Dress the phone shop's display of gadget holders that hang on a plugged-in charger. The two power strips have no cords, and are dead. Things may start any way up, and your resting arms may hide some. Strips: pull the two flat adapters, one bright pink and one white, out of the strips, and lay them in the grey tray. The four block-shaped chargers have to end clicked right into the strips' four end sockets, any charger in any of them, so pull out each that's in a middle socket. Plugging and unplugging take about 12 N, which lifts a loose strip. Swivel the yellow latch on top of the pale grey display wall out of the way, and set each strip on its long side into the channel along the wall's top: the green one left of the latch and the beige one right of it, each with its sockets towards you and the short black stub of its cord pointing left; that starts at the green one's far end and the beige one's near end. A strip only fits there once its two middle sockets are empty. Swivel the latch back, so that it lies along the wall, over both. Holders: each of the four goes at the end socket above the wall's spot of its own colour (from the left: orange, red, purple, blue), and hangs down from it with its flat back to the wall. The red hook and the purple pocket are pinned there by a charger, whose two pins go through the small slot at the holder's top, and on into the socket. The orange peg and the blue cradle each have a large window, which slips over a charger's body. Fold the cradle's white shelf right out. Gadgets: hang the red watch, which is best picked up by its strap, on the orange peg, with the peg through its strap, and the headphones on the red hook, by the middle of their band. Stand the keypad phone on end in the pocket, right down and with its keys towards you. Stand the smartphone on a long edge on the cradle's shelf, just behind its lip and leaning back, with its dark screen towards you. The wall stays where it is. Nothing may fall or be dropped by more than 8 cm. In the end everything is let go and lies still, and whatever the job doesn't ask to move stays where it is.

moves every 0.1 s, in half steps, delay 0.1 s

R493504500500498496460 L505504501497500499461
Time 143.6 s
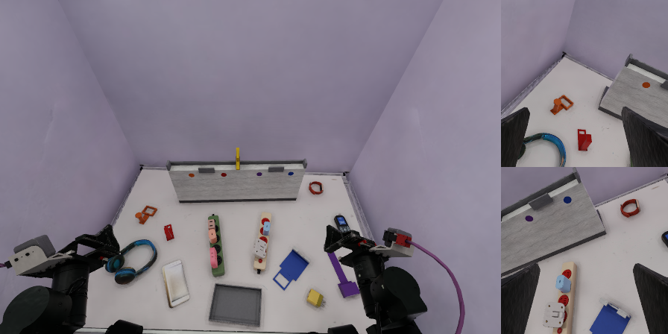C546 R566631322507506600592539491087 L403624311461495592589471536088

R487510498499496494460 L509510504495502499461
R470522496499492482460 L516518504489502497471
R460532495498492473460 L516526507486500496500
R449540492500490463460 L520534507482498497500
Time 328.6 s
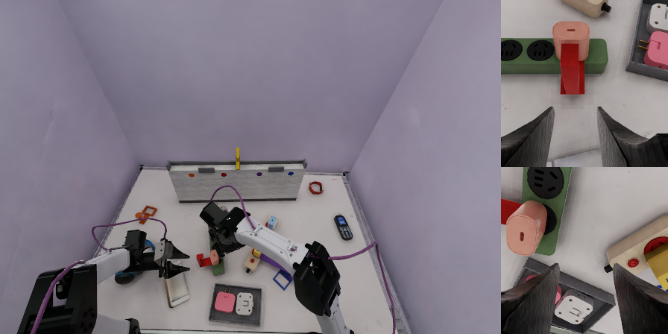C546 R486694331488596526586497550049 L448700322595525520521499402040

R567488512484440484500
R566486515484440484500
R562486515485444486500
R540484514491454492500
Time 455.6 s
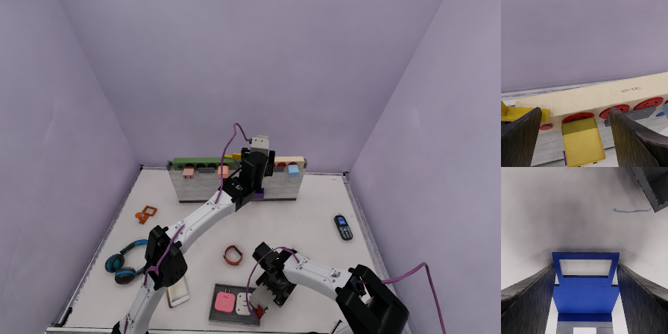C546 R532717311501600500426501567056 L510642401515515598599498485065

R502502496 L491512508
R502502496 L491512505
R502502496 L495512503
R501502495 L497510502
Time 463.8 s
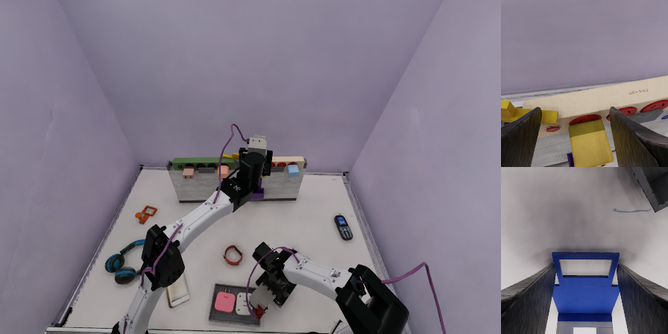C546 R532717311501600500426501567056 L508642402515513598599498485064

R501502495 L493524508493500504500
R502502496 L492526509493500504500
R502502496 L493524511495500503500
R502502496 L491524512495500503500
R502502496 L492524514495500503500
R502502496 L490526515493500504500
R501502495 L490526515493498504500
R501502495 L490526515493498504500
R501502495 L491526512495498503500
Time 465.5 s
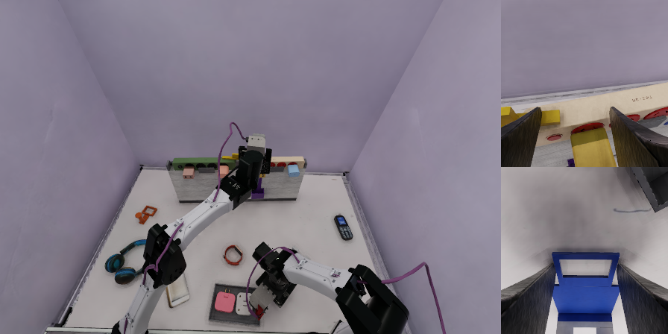C546 R532717311501600499426501567056 L508642404515513598599497485064

R502502496 L489528513493498504500
R502502496 L490528515493498504500
R502502496 L488530516493500504500
R501502495 L489528513494500506500
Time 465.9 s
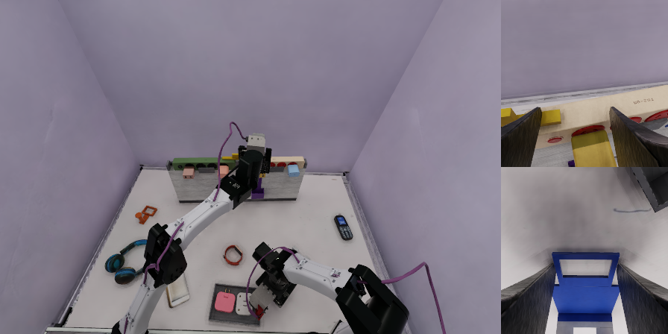C546 R532717311501600499426501567056 L508642405515512598599497485064

R502502496 L490530510492500507500
R502502496 L491530508492498507500
R502502496 L491530508491498505500
R501502495 L491530508493498504500
R501502495 L491530508493498504500
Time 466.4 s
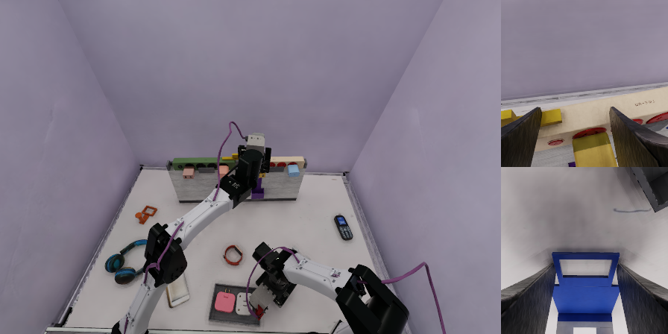C546 R532717311501600499426501567056 L508642406515512598599497485064

R501502495 L491530508494498506500
R502502496 L491530508492498507500
R502502496 L489516504493498504500
R502502496 L484500500497498502500
R502502496 L482480497500498500500
R502502496 L480462493502498499500
R502502496 L475450489502498496500
R501502495 L473438485504498495500
R501502495 L473434485506498494500
R501502495 L473432485508498493500
R502502496 L478432485508498493500
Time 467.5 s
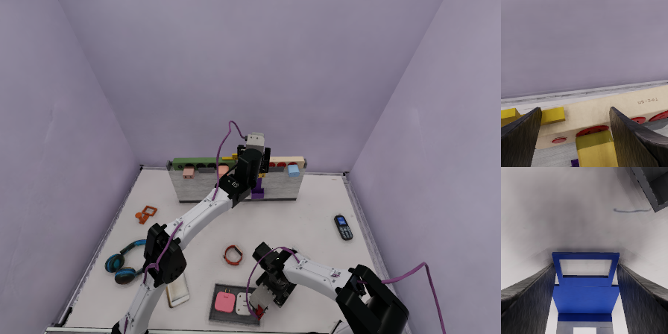C546 R532717311501600499426501567056 L507642405515514598599498485064

R502502496 L479432487509498492500
R502502496 L481432488509500492500
R501502495 L481432488509500492500
R501502495 L481432488509500492500
R501502495 L481432488509498492500
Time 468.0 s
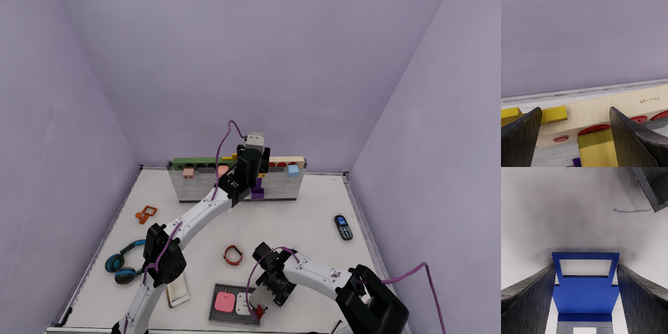C546 R532717311501600499426501567056 L506642405515515598599499485064

R502502496 L484434488510500490500
R502502496 L492434491512500489500
R502502496 L499438491514500488500
R502502496 L501446495513500490500
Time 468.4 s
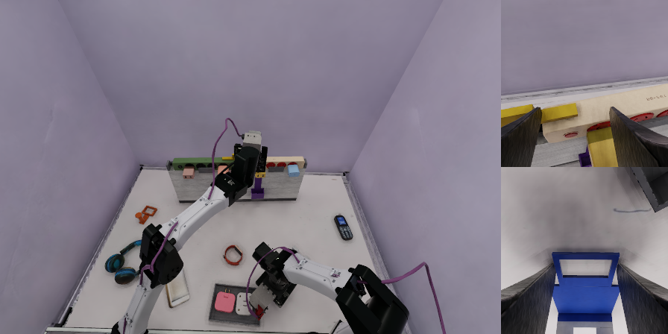C546 R532717311501600499426501567056 L504640404514516598599499486064

R502502496 L504460500511500491500
R502502496 L505476501509500495500
R501502495 L506488503505500497500
R501502495 L505494501
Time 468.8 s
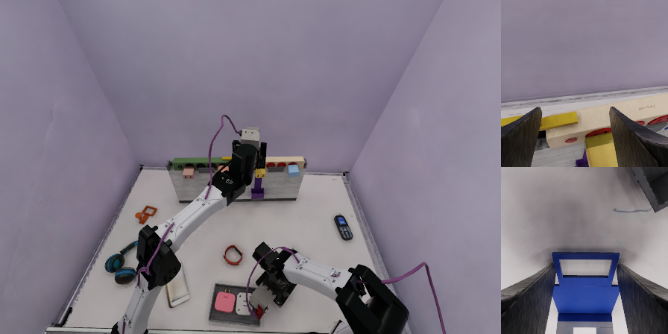C546 R532717311501600499426501567056 L503635404515511598599496485064

R501502495 L504498502
R502502496 L504502500
R502502496 L504502500
R502502496 L504504500
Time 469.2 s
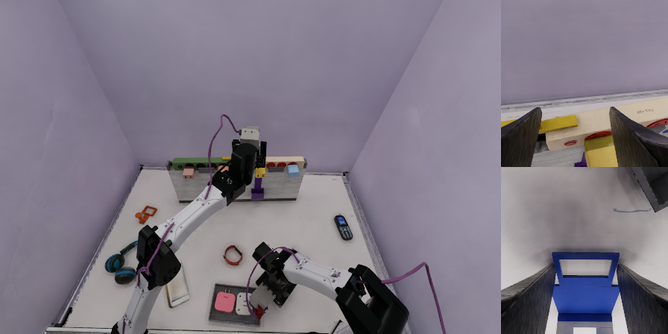C546 R532717311501600499426501567056 L503633404515510598599495486064

R502502496 L503506501
R502502496 L501506502
R502502496 L501510502
R501502495 L501510502
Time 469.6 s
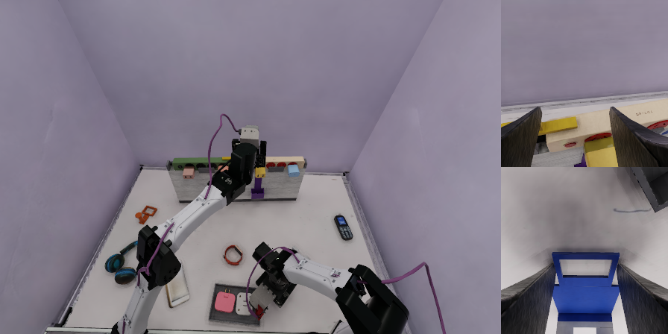C546 R532717311501600499426501567056 L503633404515509598599495486064

R501502495 L501510502
R501502495 L501510502
R502502496 L501510502
R502494496501502502490 L500508493498500501516
R502484499503502505490 L501508486498500501516
R503470505506508510490 L495502468498500501512
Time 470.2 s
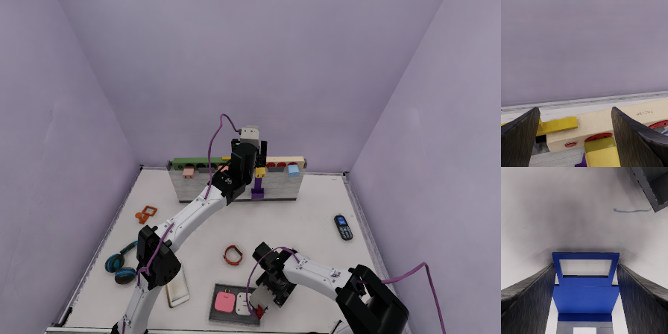C546 R532717311501600499426501567056 L503633404515509598599495486073

R504454514510514517490 L490500450
R504438530514524524490 L479482427
R504428546519532528490 L472456415504500495500
R505428557520538530490 L453448411505500493500
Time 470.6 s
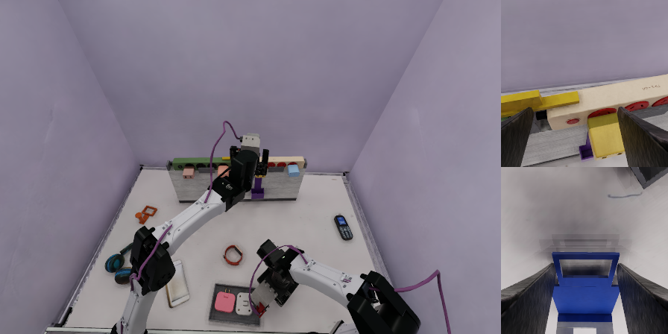C546 R533713312492600500431495572056 L502639398515515598599499485080

R503428565521542532490 L442456416502498492500
R499426570522542534490 L430482427497498495500
R494422577524542534490 L425504437494498497500
R487428570523532528490 L440514456494500497500
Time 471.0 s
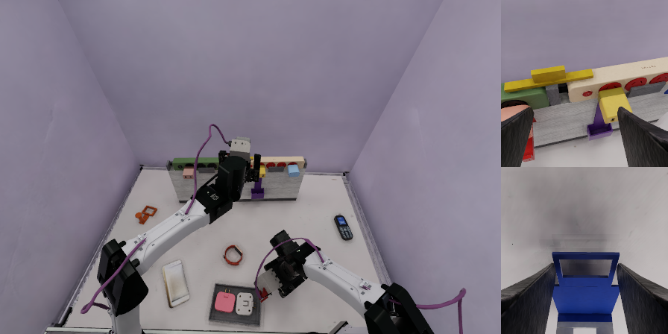C546 R536708316481598504448486584056 L494633385515514598599498485080

R485426573526532529490 L438526464492502498500
R484424576528532528490 L429528469489502497500
R487424577529530527490 L433530472489502497500
R487416586530534529490 L429530469487504498500
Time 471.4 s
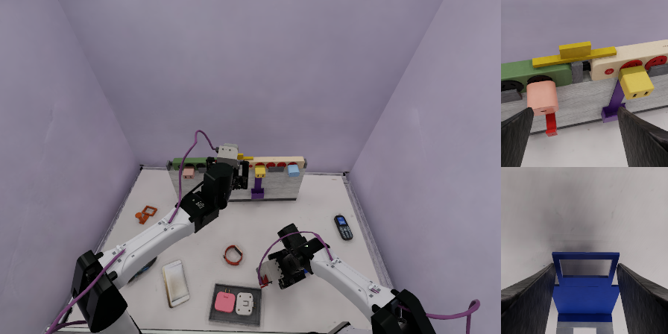C546 R537704320473596509463481591056 L484636380513518597599500487080

R486414589531536530490 L430534467485506497500
R487418581530532529490 L441542469484508500500
R489414585533534529490 L435552471480506502500
R491410584533536529490 L433558472479508503500
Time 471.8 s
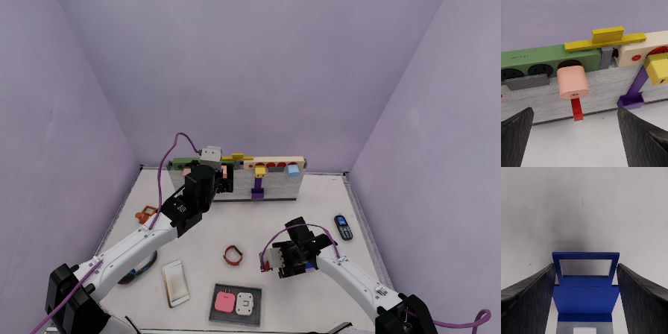C546 R538700326466592517480475595056 L473637376513521597599499487080

R491412584534532527490 L443558473479508503500
R491406588535534528490 L436560472476508502500
R492404590536536530490 L436560472476510502500
R493406585535534528490 L443562473479510503500
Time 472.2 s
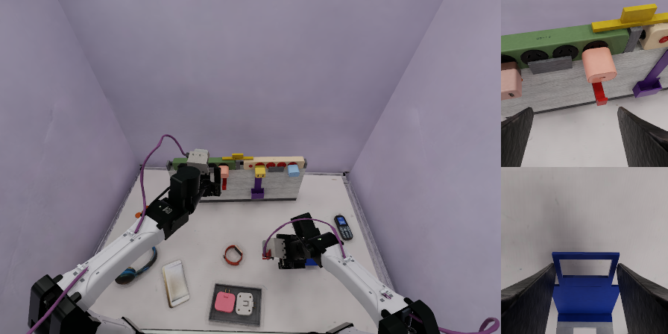C546 R538696331461588525497472596056 L463642374513528595599499487080

R495400588535536528490 L436568472475510505500
R494396589536536530490 L437568474475510505500
R494398586537532527490 L447564475475510505500
R495396588538536529490 L439568475475510505500
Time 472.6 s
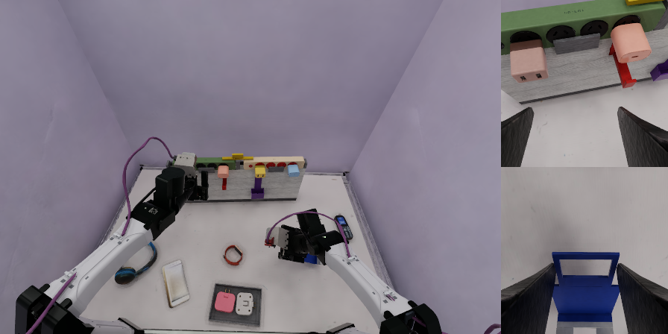C546 R539692336457584534515469594056 L452647373513536592599500487080

R498394589538538529490 L439570475473512506500
R499394586537534527490 L445568476475512505500
R501386590539536528490 L441570478473512506500
R501384590539538528490 L441574478472512504500
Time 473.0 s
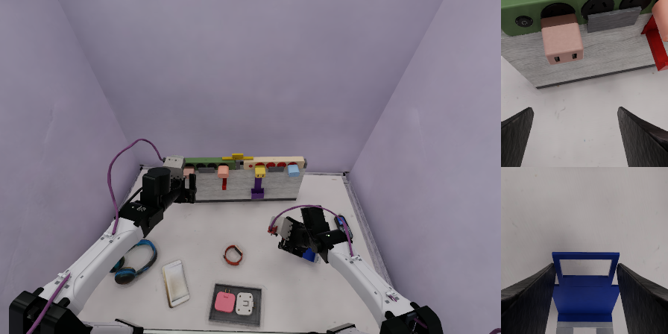C546 R539689341455578543532469590056 L441654372512544589599501486080

R501388585538536526490 L450572478472512504500
R503384589539538528490 L444580479470512504500
R506380591539540528490 L444588479468512505500
R509382587540538525490 L451588482468512505500
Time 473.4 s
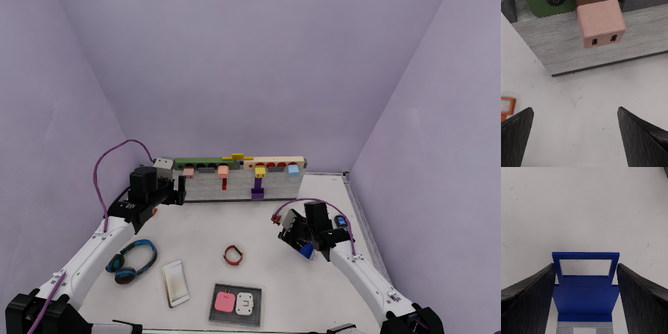C546 R539684346454572552548471583056 L431658372512551585599503485080

R513380590540540525490 L444592484465512504500
R515382590540544525490 L444592484465514504500
R515386586538542522490 L452578484469512502500
R517382589539544524490 L446572487470512501500
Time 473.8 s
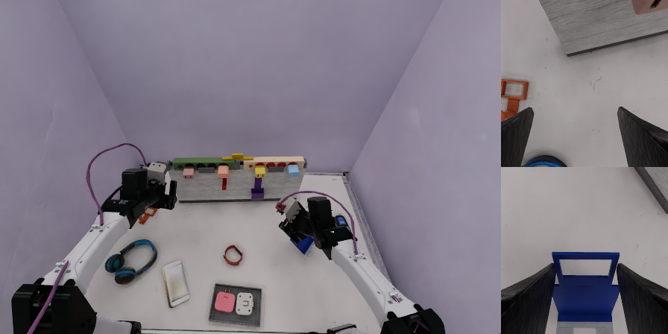C546 R540679352456566561562474574056 L420668371510562578599504483080

R518380591537546525490 L447562489473512502500
R518386587536542523490 L452552493477512500500
R520386587537544525490 L447560492475510501500
R522384586538546526490 L447566492472512500500
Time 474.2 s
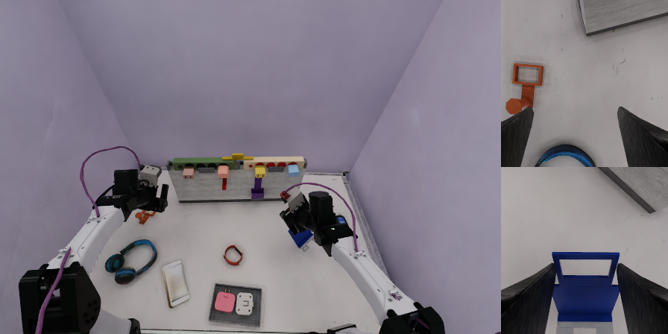C546 R540674358460560569575478563056 L410676371509570571598506482080

R522386582536544523490 L455560494474512499500
R522378586539546524490 L451564496471510498500
R522374586540548525490 L451568496471510498500
R521378580539544524490 L460560495473510497500
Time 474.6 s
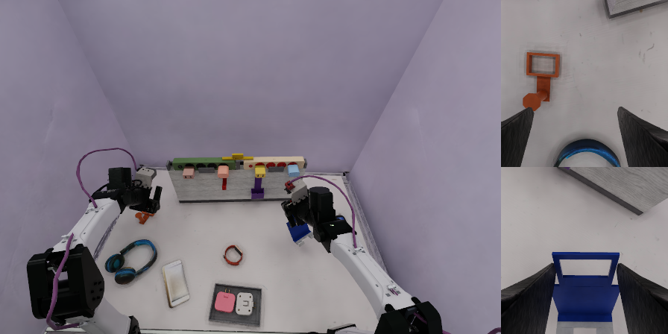C546 R541670363466555576585484550056 L400683372508577563598507480080

R524376581538548526490 L459568501470510496500
R525372583539550528490 L460572507468510497500
R522376575540544525490 L472560507473508497500
R522374578540546525490 L476570511470506496500
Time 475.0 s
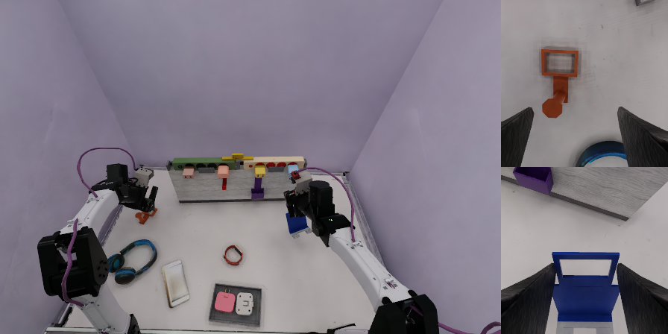C546 R543665370475550583594491534056 L392690376507583555597507477080

R521376576540544525490 L480570509468506497500
R518380571538538522490 L481558511473504497500
R513386571539534519490 L484562505472502500500
R511394567537528516490 L490558494471502498500
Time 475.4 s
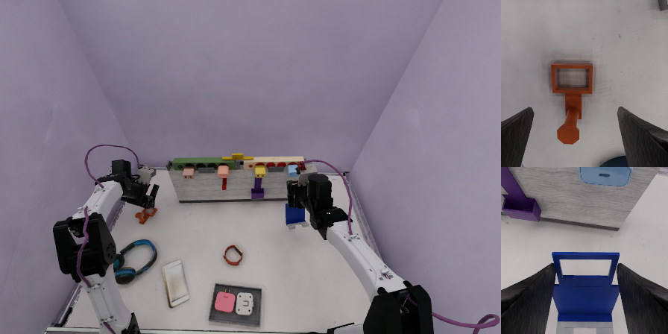C546 R545662376484546587598498520056 L388698383507588547596506473080

R509396568536526514490 L490550499474500499500
R510398561535522512490 L494544494478500499500
R510400557536518510490 L501544486479500496500
R509400552536516507490 L504540484479500496500
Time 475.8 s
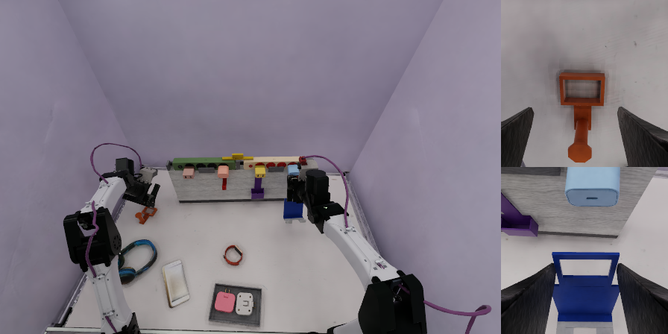C546 R545661381487545588599501513056 L386702386506591542596506473080

R510400554535516505490 L506536490482502497500
R512402553535516505490 L506538490484502496500
R511402551535514505490 L507538484484502496500
R513402550534514503490 L508538482484500496500
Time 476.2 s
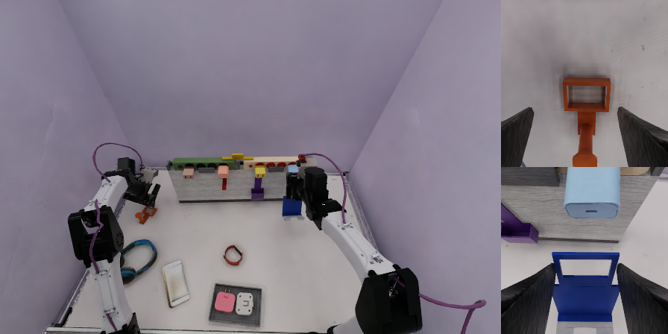C546 R545661384488545589599502512056 L385705388505592539596506473080

R513404550534514503490 L509536483484500496500
R514402548534514503490 L509532483486500496500
R514402540534514503490 L511528482488500495500
R517402537534514503490 L511524480488500495500
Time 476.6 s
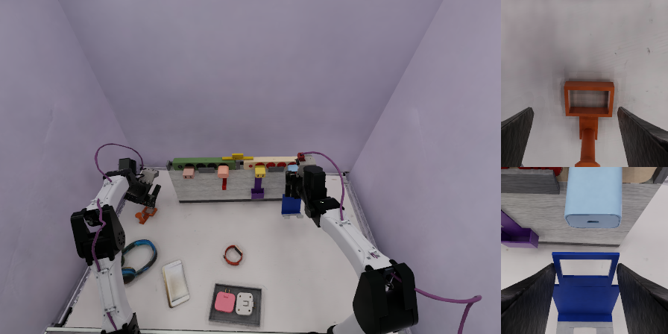C546 R544662386488544589599502512056 L384707388505593538596506473080

R516400535534514503490 L511524480488500495500
R517400537534514503490 L511524480488500495500
R514400536534514503490 L513524479488500495500
R515406533533512504490 L512522481490500494500
